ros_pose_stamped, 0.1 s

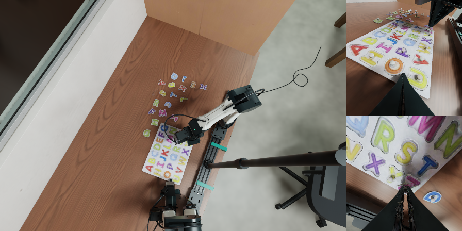R 148 -92 42, 5 6 -100, 63 -77 -1, 8. L 155 165 19, 33 -81 -47, -89 -44 13, 0. Camera 166 119 1115, 11 -27 -96, -92 -39 0
right_pose: {position: {x: 0.1477, y: -0.0919, z: 0.0416}, orientation: {x: -0.941, y: -0.336, z: -0.034, w: 0.018}}
right_gripper: {position: 0.0082}
left_pose: {position: {x: 0.1546, y: 0.1648, z: 0.0189}, orientation: {x: 0.747, y: -0.424, z: 0.403, w: 0.316}}
left_gripper: {position: 0.0000}

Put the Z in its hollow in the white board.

right_pose: {position: {x: 0.1453, y: -0.0959, z: 0.0444}, orientation: {x: -0.943, y: -0.332, z: -0.029, w: 0.013}}
right_gripper: {position: 0.0000}
left_pose: {position: {x: 0.1479, y: 0.1739, z: 0.0012}, orientation: {x: 0.773, y: -0.437, z: 0.355, w: 0.291}}
